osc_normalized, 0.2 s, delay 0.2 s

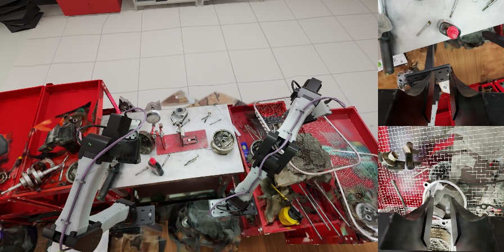R 296 -532 192, 6 -44 -90, -100 -3 -5, 26. L 172 153 257, 35 -17 -92, -24 -97 9, 23. Camera -130 -44 974, 51 -2 -86, -9 -100 -3

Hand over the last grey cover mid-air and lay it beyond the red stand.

[-0.063, 0.052, -0.018, -0.053, 0.076, 0.029, 0.39, 0.000, 0.000, 0.000, 0.000, 0.000, 0.000, 0.47]
